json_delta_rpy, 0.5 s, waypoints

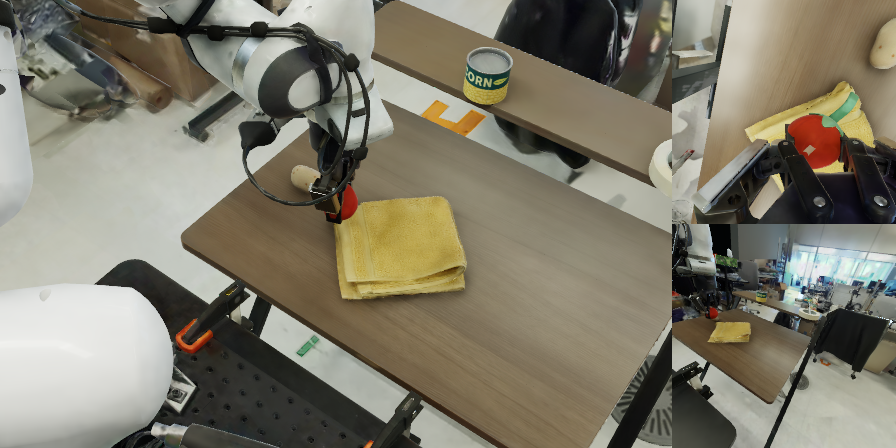R 550 149 91, 0 -2 -100, 93 37 -1, 40. Camera -90 -388 943, 52 44 -73, 65 -76 0

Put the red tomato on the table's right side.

{"arm": {"position": {"x": 84.7, "y": -194.9, "z": -2.0}, "rotation": {"roll": 1.1, "pitch": 0.2, "yaw": -0.9}, "grip": 0.00}}
